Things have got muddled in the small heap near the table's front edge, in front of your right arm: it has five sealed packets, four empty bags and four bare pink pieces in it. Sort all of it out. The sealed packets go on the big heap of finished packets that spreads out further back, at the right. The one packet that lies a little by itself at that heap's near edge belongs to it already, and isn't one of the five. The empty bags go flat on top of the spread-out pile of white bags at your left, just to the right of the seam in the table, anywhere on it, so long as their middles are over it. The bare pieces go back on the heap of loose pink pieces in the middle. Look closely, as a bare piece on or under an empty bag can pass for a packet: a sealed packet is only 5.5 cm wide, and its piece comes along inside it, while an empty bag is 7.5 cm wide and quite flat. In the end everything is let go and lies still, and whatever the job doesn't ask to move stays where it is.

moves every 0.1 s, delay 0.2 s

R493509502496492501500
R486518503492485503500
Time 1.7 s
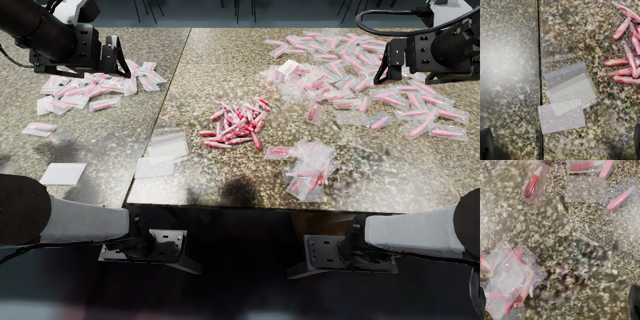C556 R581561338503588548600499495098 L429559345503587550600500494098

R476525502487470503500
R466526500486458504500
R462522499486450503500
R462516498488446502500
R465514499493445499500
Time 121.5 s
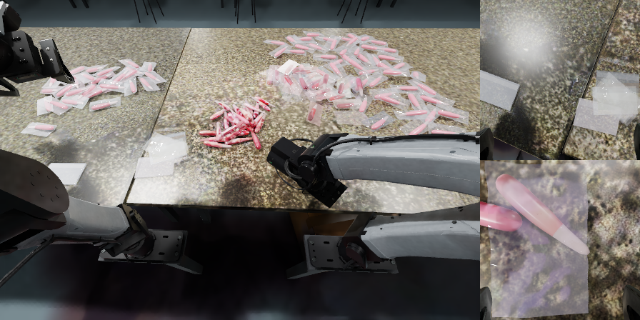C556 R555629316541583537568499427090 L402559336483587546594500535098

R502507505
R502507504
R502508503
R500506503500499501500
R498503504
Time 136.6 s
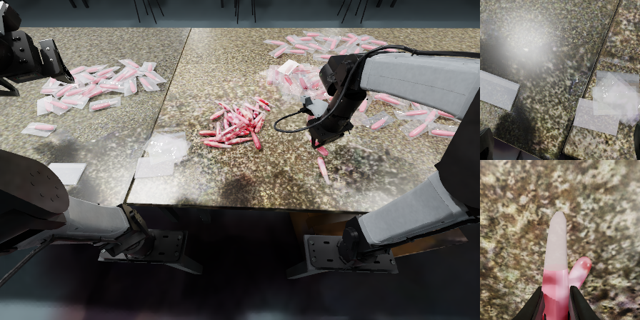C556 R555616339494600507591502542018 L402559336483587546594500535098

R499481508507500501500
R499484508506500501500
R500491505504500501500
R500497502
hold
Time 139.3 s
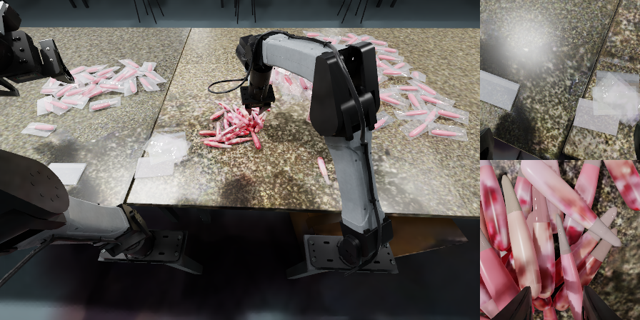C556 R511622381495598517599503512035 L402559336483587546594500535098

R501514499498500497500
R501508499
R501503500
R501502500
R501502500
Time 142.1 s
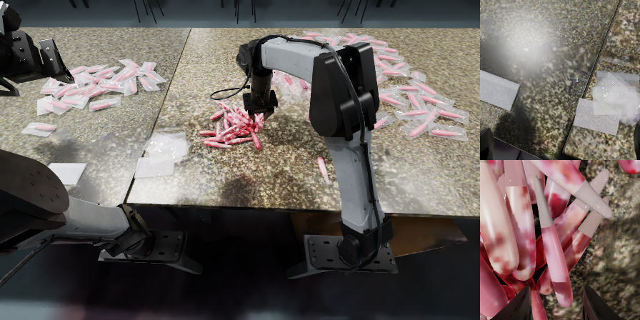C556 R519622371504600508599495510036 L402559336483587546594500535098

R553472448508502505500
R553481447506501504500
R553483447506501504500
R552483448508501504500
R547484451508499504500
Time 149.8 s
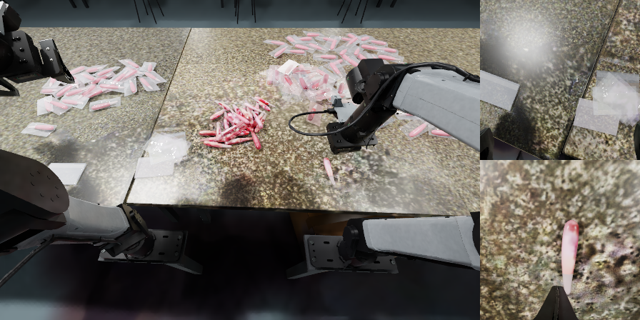C556 R564611330499598518600500507000 L402559336483587546594500535098

hold
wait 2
R506523487495502500529
R511546474490504500529
R512558477492504500524
R512556487496503500510
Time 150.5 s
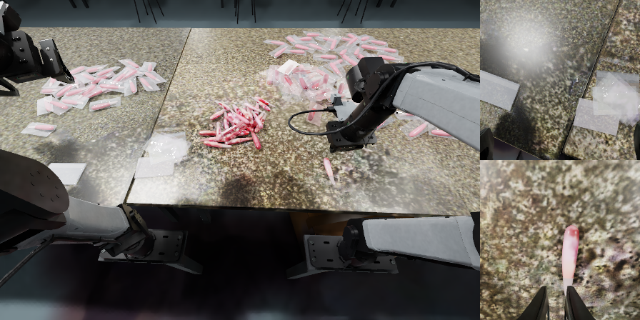C556 R565615330499598517600500506028 L402559336483587546594500535098

R508542496499501500505
R505534494498500500500
R503526492
R503522490497500501500
R503520489496501501500
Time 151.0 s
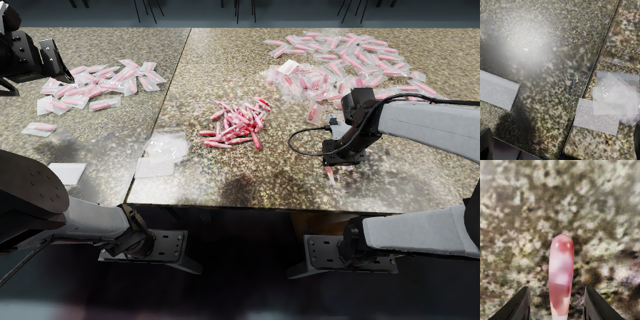C556 R567628331500598520600499504037 L402559336483587546594500535098

R502519488496501501500
R502517490496500500500
R502515491497500500500
R502513490497501500500
R502513488496501500500
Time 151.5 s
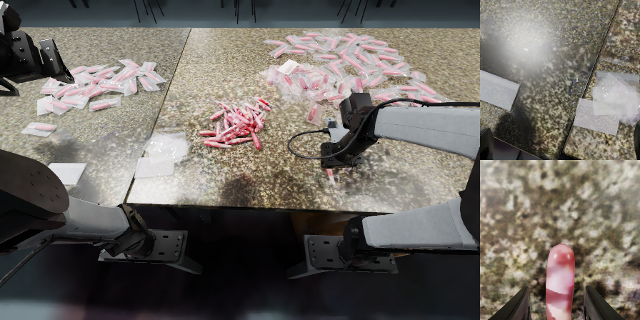C556 R567632332500598521600500504037 L402559336483587546594500535098

R502512488496501500500
R502512488496501500500
R502511488496501500500
R502511488496501500500
R502509491496501500500
R502505495
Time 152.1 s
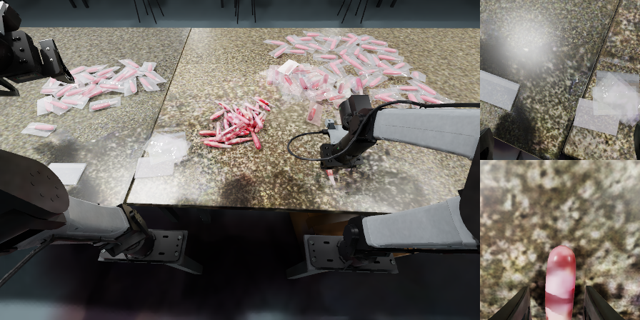C556 R567634331499598520600500504037 L402559336483587546594500535098

R501502497
R501501498
R501501498
R501501498
R501501498500500500495
R500501498500500500495
R500501498500500500494
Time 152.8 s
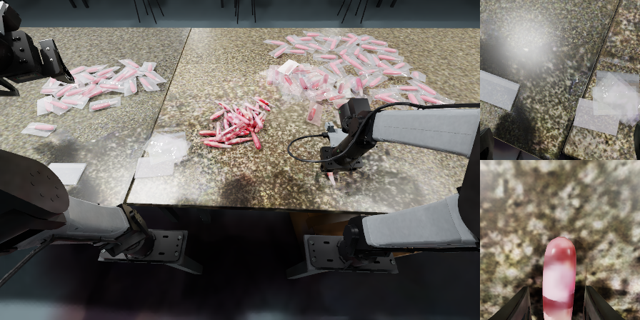C556 R568635330499598519600500503037 L402559336483587546594500535098

R500501498499499500494
R500501498499499500494
R500501498499499500494
R499501498499500500494
R500501498499500500494
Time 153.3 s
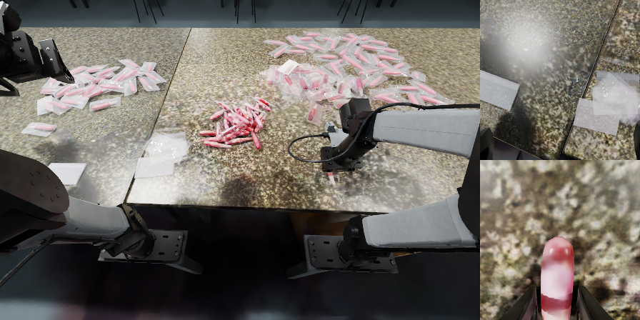C556 R568635330499598519600500503027 L402559336483587546594500535098

R500501499499500500494
R500501499499500500494
R500501499499500500494
R500501499499500500494
R500501499499500500495
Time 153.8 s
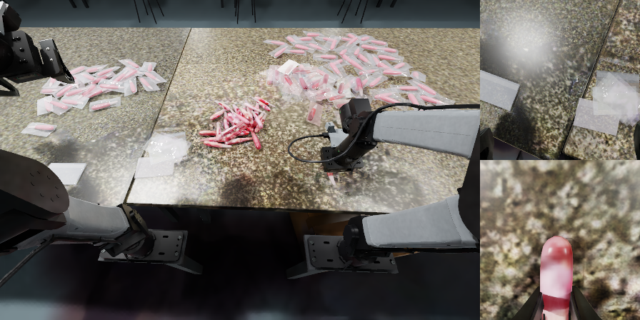C556 R568635330499598519600500504018 L402559336483587546594500535098

R500501499499500500495
R500479511505500500507
R501458523510500499500
R501442522509500499500
R501432523510500499500
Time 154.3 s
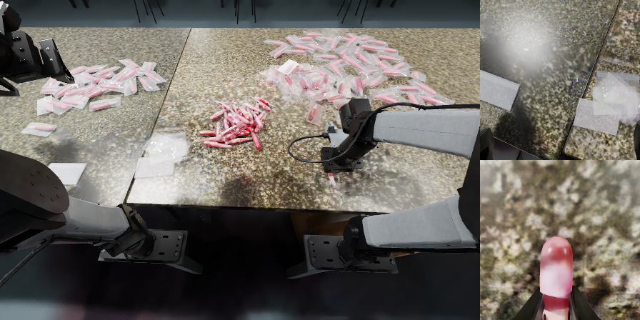C556 R568633328499599515600500504018 L402559336483587546594500535098

R500441514507500500500
R499452509505500500500
R499464507504500500500
R500471508505500500500
R500477511507500500500
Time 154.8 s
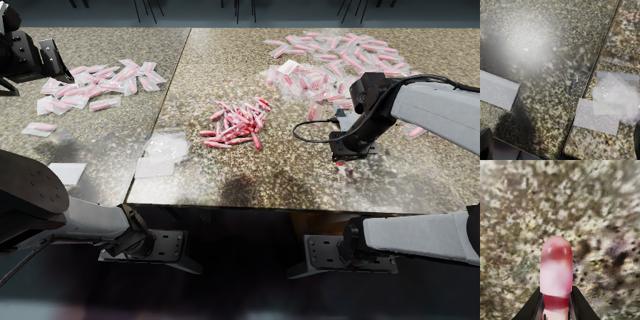C556 R568617328499599513600501504018 L402559336483587546594500535098

R500480513508500500500
R500481513508500500500
R500481513508500500500
R500481513508500500500
R500486510506500500500
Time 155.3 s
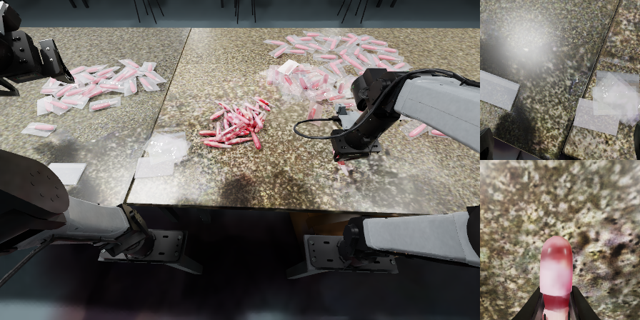C556 R568615327499599512600501504018 L402559336483587546594500535098

R500493506503500500500
R500498502
hold
hold
hold
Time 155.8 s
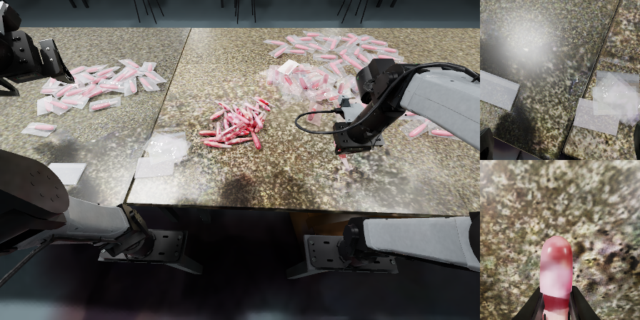C556 R568611330499598518600500504018 L402559336483587546594500535098

R479499516500494500500
R459498531499489500500
R442500544499487500500
R439503549500490500500
R438502551501491500500
R438502552502490499500
R436502554502488499500
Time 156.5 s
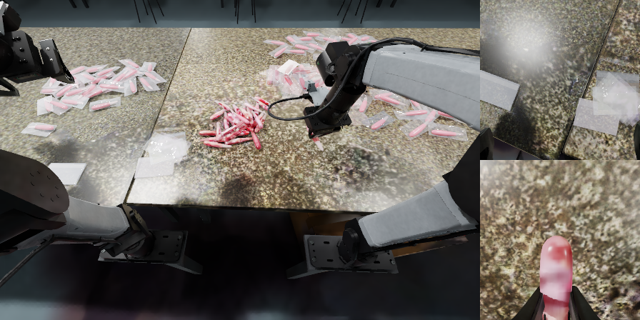C556 R546609348494598519597502523018 L402559336483587546594500535098

R435503554502486499500
R434504554502485499500
R433506553503484499500
R433513550502485499500
R435520547501486499500
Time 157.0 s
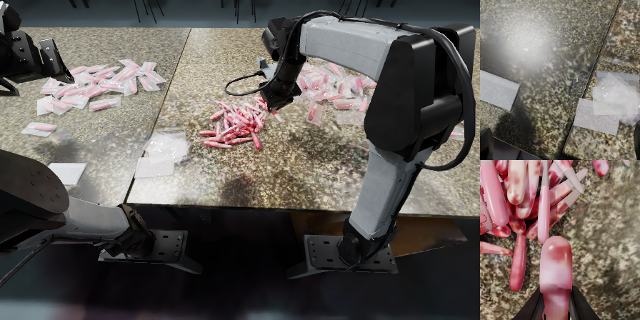C556 R521607371489597522592501539018 L402559336483587546594500535098

R450534531496490497500
R464545517493494495500
R478545508493497495500
R484540508496499497500
R489530504
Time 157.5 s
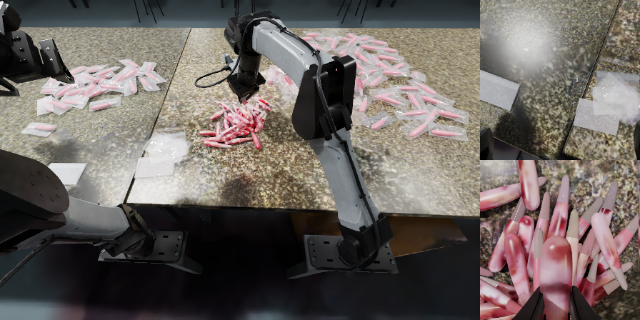C556 R500614386488597519586500552018 L402559336483587546594500535098

R493522501
R495517498498500498519
R495515497498500498519
R495516496498500498511
R496517496497500498500
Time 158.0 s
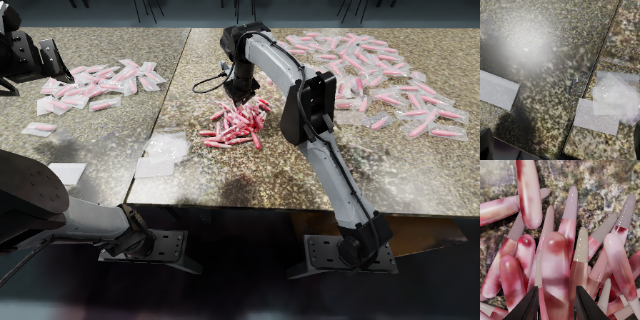C556 R498620389488598519585500552035 L402559336483587546594500535098

R496518495497500498500
R497518494496500497500
R498517494496500497500
R499513496497500498500
R500503500
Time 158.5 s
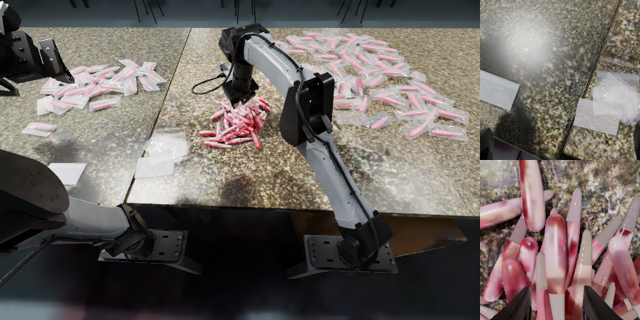C556 R496623388490598516585500553036 L402559336483587546594500535098

R500496502
R501496502
R501496502
hold
hold
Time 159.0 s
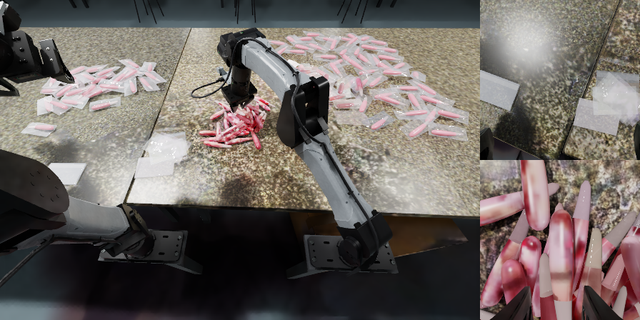C556 R496624388490598516585500553036 L402559336483587546594500535098

hold
R501502500
R501502500
R502479504503501502500
R503456506508501505500
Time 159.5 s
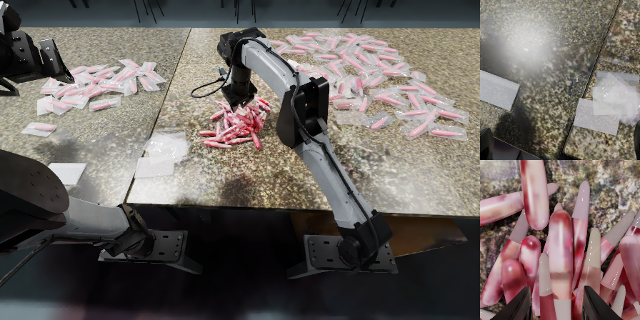C556 R496624388490598516585500552036 L402559336483587546594500535098

R501460507508501505500
R502471504506501503500
R502475503505501502500
R502475502504501503500
R502475502504501503500
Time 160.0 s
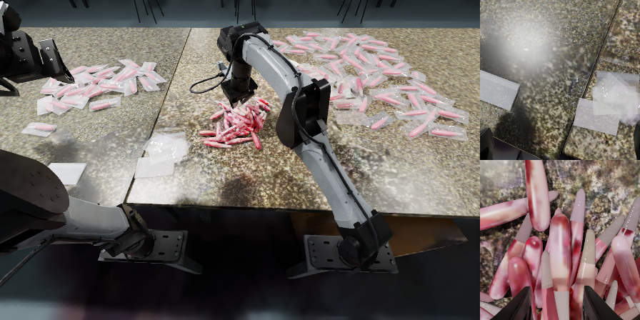C556 R496620389489598519585500552036 L402559336483587546594500535098

R502475502504501503500
R501476502504501503500
R501482501503500502500
R500492500
hold
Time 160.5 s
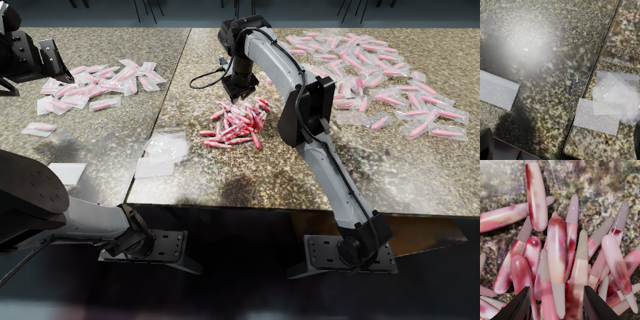C556 R496613389487596523586500552036 L402559336483587546594500535098

R500504500
R500504500
R500504500
R500504500
R500504500
R500504500
R500504500
R500504500
R500504500
R500504500
R500504500
R500504500
R500504500
R500504500
R500504500
R500504500
R506500490500501500540
R512496480500503500540
R531476457500507500540
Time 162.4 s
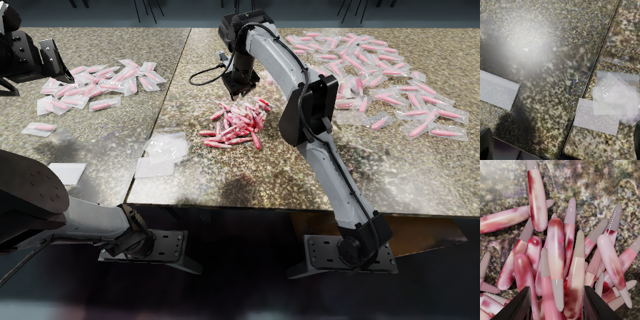C556 R496615390486596524586500552057 L402559336483587546594500535098

R541450450505510503524
R553439451508515504512
R560442456509518504500
R564452460508520503500
R566459461507521502500
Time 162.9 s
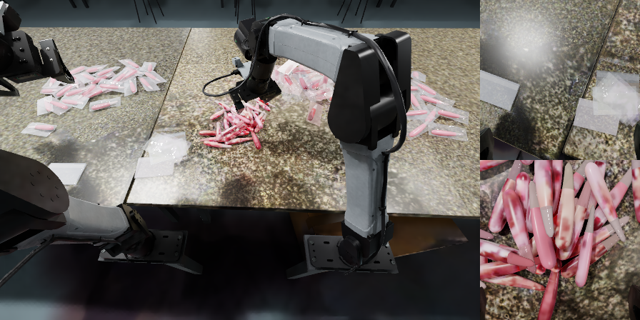C556 R513604371488596526591500542097 L402559336483587546594500535098

R565460462507522502500
R565460462508522501500
R566461460507522501500
R566462459507521500500
R566463459507519500500
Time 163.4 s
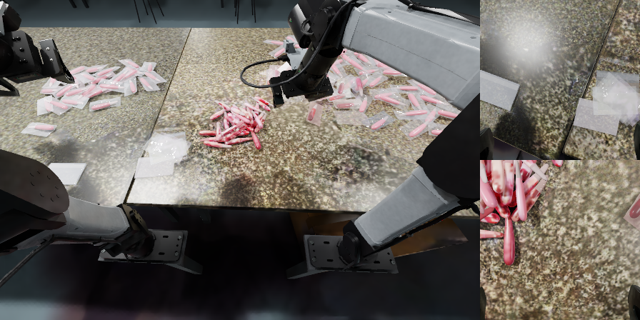C556 R537590357493593536598500519097 L402559336483587546594500535098

R564465459506517500500
R557469463505514499500
R548474467504509499500
R533480477503504500500
R521482484
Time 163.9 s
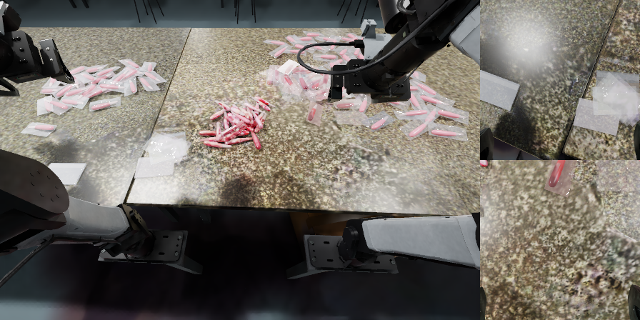C556 R566576341504590543600499491097 L402559336483587546594500535098

R507485492503497501500
R500487496504497500500
R496488498504497500500
R497489497504498501500
R497489498504499501500
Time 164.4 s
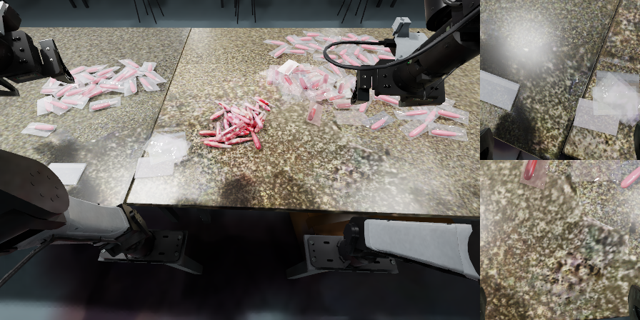C556 R574573336507591542599498488097 L402559336483587546594500535098

R497489497504499501500
R497491498503499500500
R498495499
hold
hold
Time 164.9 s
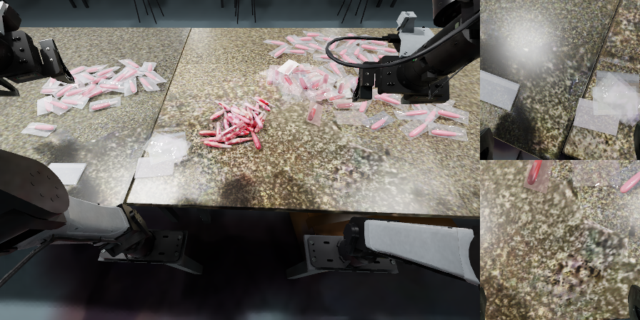C556 R573570335506589545599499489097 L402559336483587546594500535098

hold
hold
hold
hold
hold
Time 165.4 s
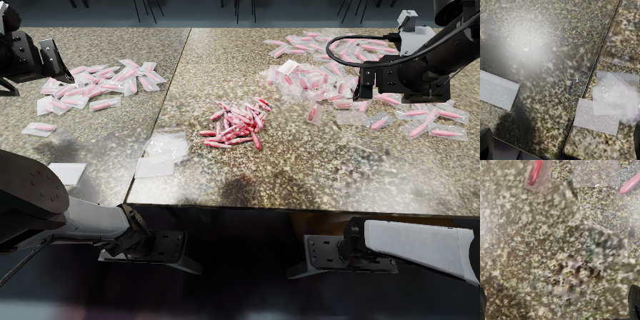C556 R573570335506589545599499489097 L402559336483587546594500535098

hold
hold
hold
hold
hold
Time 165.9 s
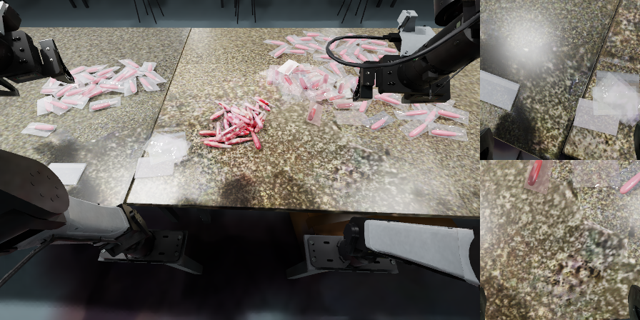C556 R573570335506589545599499489097 L402559336483587546594500535098

hold
hold
hold
hold
hold
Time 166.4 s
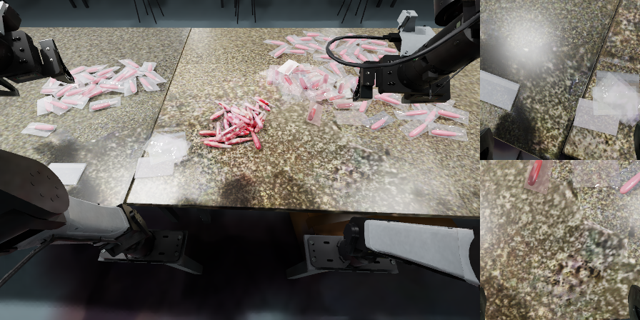C556 R573570335506589545599499489097 L402559336483587546594500535098

done
